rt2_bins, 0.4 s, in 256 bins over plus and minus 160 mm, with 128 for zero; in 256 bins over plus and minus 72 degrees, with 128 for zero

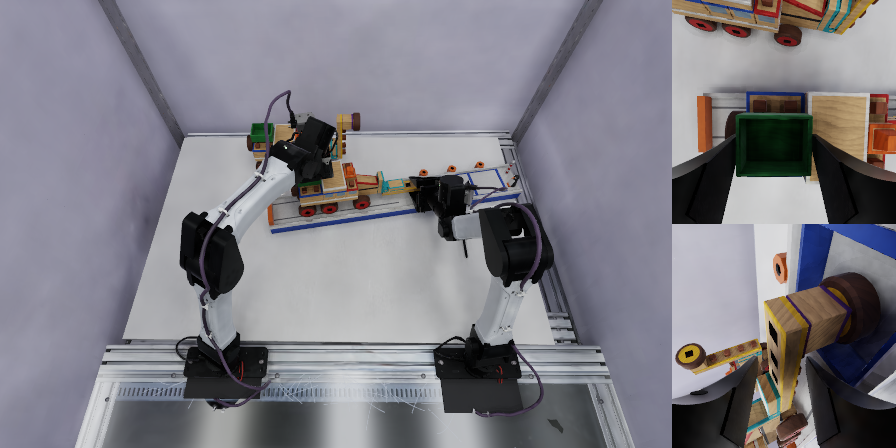R 490 -195 69, 88 14 -46, -45 -9 -89, 45. L 444 108 192, 69 11 -71, 18 -98 3, 67. Camera -173 15 960, 51 2 -86, 1 -100 -2

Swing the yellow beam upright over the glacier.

0 128 128 128 128 128 128 116 128 128 128 128 128 128 52
